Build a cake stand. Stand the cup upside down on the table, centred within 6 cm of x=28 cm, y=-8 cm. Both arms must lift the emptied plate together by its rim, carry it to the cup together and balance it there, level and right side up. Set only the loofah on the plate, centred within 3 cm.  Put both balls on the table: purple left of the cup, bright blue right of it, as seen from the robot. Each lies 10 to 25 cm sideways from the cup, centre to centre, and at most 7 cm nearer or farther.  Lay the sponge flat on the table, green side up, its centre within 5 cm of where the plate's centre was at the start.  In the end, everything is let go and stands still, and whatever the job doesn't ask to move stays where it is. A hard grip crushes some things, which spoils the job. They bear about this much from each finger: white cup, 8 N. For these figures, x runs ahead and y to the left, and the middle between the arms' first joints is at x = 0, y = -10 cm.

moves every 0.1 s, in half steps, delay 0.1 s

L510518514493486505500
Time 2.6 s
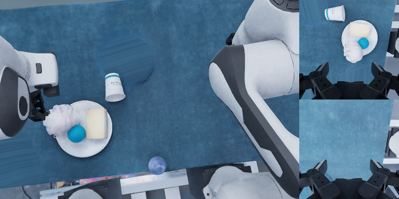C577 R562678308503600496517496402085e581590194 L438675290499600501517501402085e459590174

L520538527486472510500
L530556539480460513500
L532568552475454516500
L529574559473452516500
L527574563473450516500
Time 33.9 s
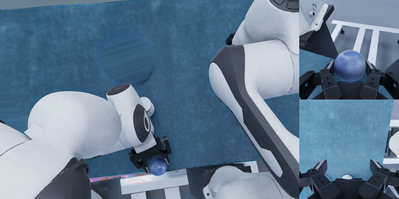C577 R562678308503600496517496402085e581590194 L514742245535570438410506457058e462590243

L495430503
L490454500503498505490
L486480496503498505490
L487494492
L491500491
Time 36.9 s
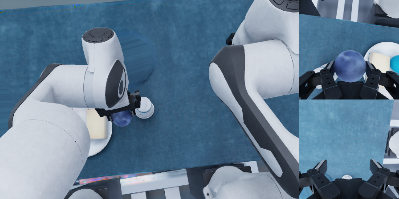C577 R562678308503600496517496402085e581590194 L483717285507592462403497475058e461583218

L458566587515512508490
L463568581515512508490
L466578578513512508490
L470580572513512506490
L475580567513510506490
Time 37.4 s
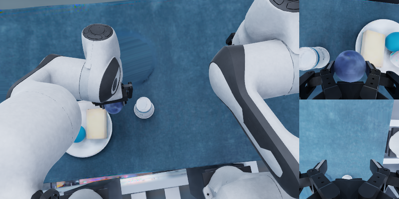C577 R562678308503600496517496402085e581590194 L476724295499595470402493481058e457584227

L479574559512508504490
L487556546508506501490
L494550538504506501490
L499548530
L502548527
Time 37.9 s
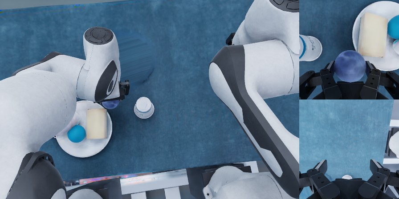C577 R562678308503600496517496402085e581590194 L472734301496597475402491484058e454588238

L502544525
L503542523
L502540525
L502540525
L503538523
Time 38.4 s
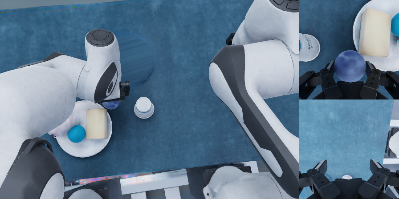C577 R562678308503600496517496402085e581590194 L472737302495597475402491484058e452589241

L503536523
L503536523
L504532523
L505528521
L505526521
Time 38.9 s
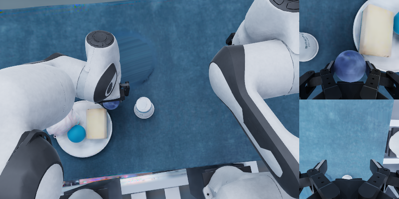C577 R562678308503600496517496402085e581590194 L471740302496597475402491484058e451590244

L505524521
L503522521
L503522521
L503520517
L504516513
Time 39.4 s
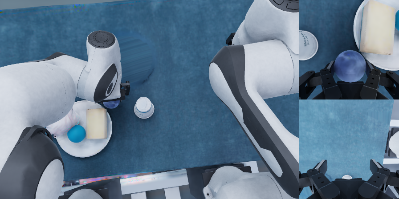C577 R562678308503600496517496402085e581590194 L471741303495597476402491485058e451591245

L503510507
L501502504
hold
hold
hold
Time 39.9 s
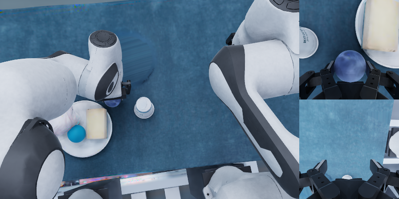C577 R562678308503600496517496402085e581590194 L472743305495597476401491486058e451592248

hold
L494494499
L490488502
L483490505
L479490507
L479492505
L484496501
L488500498
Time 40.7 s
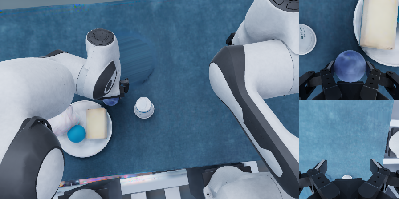C577 R562678308503600496517496402085e581590194 L470743306495597477402491484058e451592248

L490500498
L492500497
L494498499
L494498499
L494498499
L494498499
L494498499
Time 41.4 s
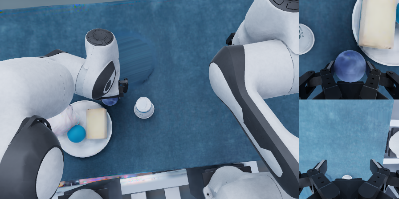C577 R562678308503600496517496402085e581590194 L470743306495597476402491484058e450593248

L494498499
L496498497
hold
L503498496
L505498497
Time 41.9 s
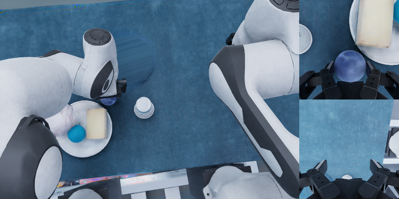C577 R562678308503600496517496402085e581590194 L468743307495597476401491485058e450593248

L505498497
L503498496
hold
hold
hold
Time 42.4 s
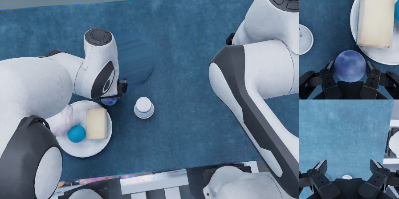C577 R562678308503600496517496402085e581590194 L469743306495597476401491486058e450593248

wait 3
L500498500500498500527
L500498500500498500527
L500498500500498500527
L502498500500498500520
L502498500500498500511
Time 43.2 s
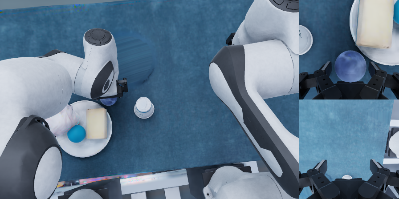C577 R562678308503600496517496402085e581590194 L469743306495597476401491486078e450593248

hold
hold
hold
hold
hold
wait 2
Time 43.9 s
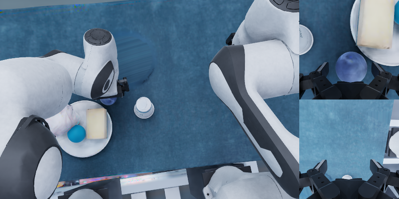C577 R562678308503600496517496402085e581590194 L469743306495597476402491485085e450592248

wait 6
L501468506
L504436515
L498416516502496500500
L490408515506494501500
L474418500508486501500
L464432486508478501500
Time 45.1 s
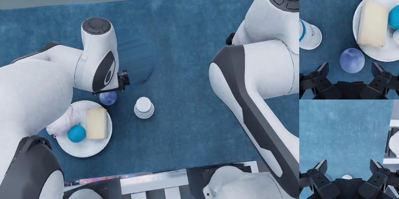C577 R562678308503600496517496402085e581590194 L470733308496597476402491481085e452589242

L459452475508476501500
L456468469508476503500
L453478464508474503500
L451482462507470505500
L444482459509466506500
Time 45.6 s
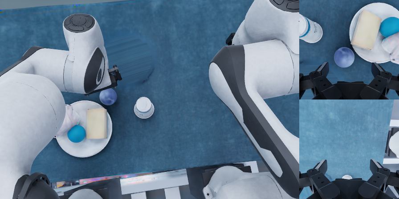C577 R562678308503600496517496402085e581590194 L465723307499598479406492466085e455585230

L438482456511462506500
L431484453513456506500
L425484452515454506500
L423486451517452507500
L423488451519452507500
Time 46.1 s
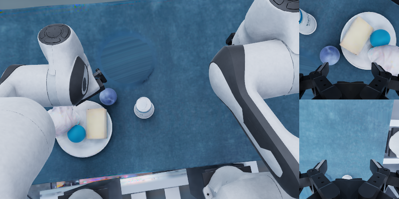C577 R562678308503600496517496402085e581590194 L454719300502598483420491441085e457583218

L427490452519454507500
L432492455517458507500
L434492457517460507500
L436492460517460507500
L452496470513472506500
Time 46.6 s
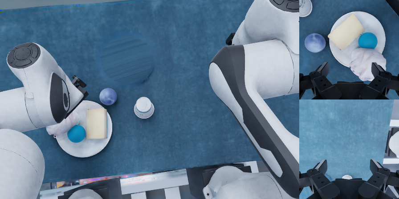C577 R562678308503600496517496402085e581590194 L444717293503599489437493422085e460582207

L456496473513474506500
L459498477511476506500
L459498477511476506500
L468502483509482506500
L470502485510484504500
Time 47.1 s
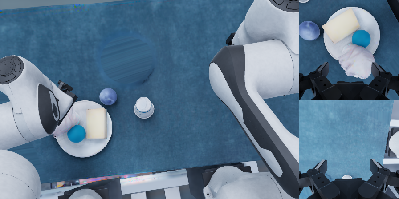C577 R562678308503600496517496402085e581590194 L436715287502600494453496412085e463583199

L474502486510486504500
L474502488510486504500
L472502487510486504500
L472502487510488504500
L472504485510488504500
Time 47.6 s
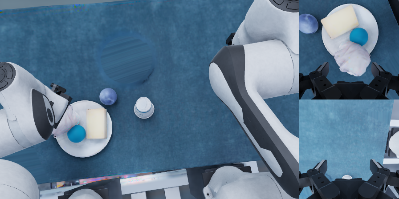C577 R562678308503600496517496402085e581590194 L433714285502600496461497408085e465584196

L478504488508490503500
L483504491508492503500
L486504496508496503500
L488506498506498503500
L488506498506498503500
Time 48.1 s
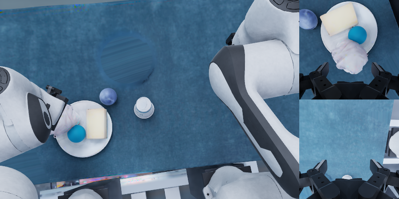C577 R562678308503600496517496402085e581590194 L431714284502600497465498406085e466584195

L488508498506498503500
L490506496
L494504497
hold
hold
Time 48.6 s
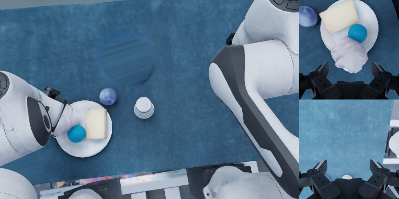C577 R562678308503600496517496402085e581590194 L430714284501600500466500406085e466584194

hold
hold
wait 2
L500530500
L500556500
L502574498
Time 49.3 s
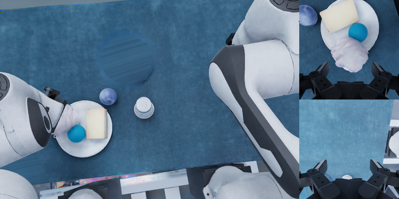C577 R562678308503600496517496402085e581590194 L429714284500600501466501406085e466584194

L504580499
L506574503
L505564507
L505552507
L505544507
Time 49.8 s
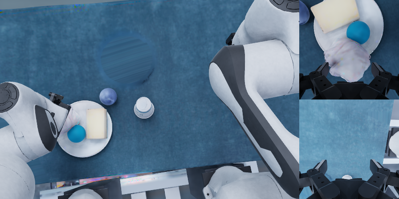C577 R562678308503600496517496402085e581590194 L429726283500600502467502406085e460582205

L503536507
L503532507
L501530506
L501526506
L501526506
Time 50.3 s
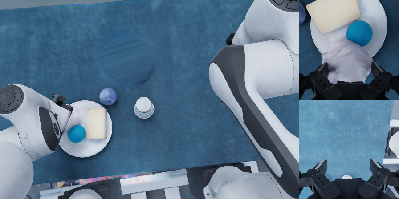C577 R562678308503600496517496402085e581590194 L429731283500600502466502406085e457582211

L501526506
L501524506
L501520504
L501516504
L501514504
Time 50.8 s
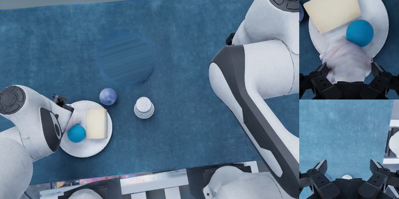C577 R562678308503600496517496402085e581590194 L429733283500600502466502406085e455582214

L501514506
L501514506
L501512506
L501510506
L501506504
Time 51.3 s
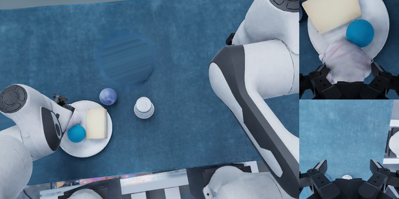C577 R562678308503600496517496402085e581590194 L429734283500600501466501406085e455582216

L500504502
hold
hold
hold
L501498496
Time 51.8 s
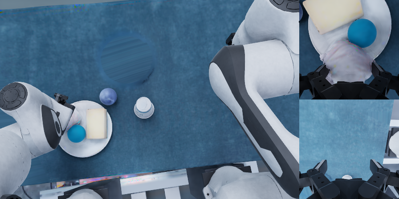C577 R562678308503600496517496402085e581590194 L429735284500600500466500406085e453583218

L501498496
L501498496500500502460
L501498496500500502460
L501498496500500500460
L499498496500500500460
L499498496500500500460
